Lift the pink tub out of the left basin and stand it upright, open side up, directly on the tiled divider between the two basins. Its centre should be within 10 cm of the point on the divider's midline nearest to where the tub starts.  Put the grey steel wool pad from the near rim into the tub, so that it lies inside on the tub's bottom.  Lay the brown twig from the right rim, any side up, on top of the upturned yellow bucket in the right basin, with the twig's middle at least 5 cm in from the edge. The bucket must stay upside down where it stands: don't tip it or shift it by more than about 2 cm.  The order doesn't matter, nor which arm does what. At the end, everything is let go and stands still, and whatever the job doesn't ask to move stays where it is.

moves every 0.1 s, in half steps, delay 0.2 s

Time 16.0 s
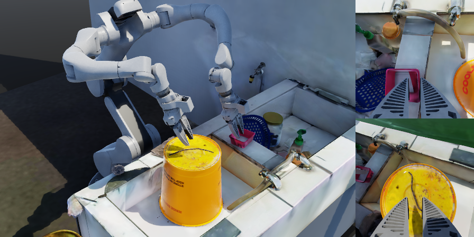C535 R508755579542591493462510408035e397684591 L575784631533594498440519422027e541654700

R425498500497498500505e423496514 L532468515491502498500
R426494501497498497507 L533474517493502499500
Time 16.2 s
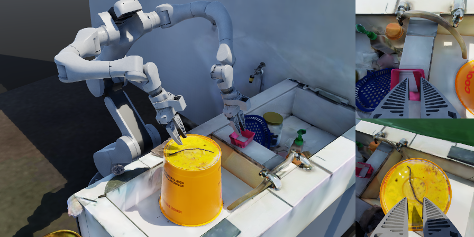C535 R503755580542591492462510408038e391684591 L577783634533594497440519422027e542652703

R425496500494498497505 L535480521494500500500
R424498501496498499506 L534484522496500499500
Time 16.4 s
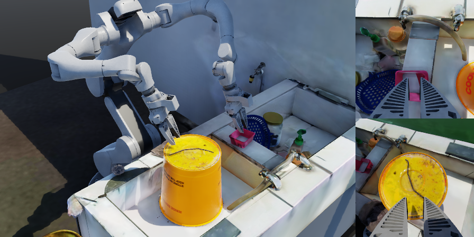C535 R495756581542591492463509408041e384683592 L580780635534594494439517422027e543649706

R424500501496498499505 L535486524494500497500
R424504501496498499507 L534488522493502499500
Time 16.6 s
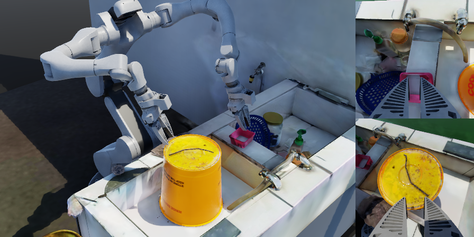C535 R486755582542590491464508407045e374684595 L585778638535594493440516422027e544648710

R422508503499498499505 L535488524494502500500e505484531
R425514503499498504506 L535488524494500500500e503484530
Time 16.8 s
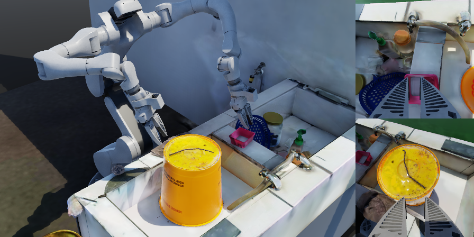C535 R480755582543590490465507407049e368685598 L588777640535593490439515422027e545647714

R453512498499500504505 L522486509
R483504498 L507492501
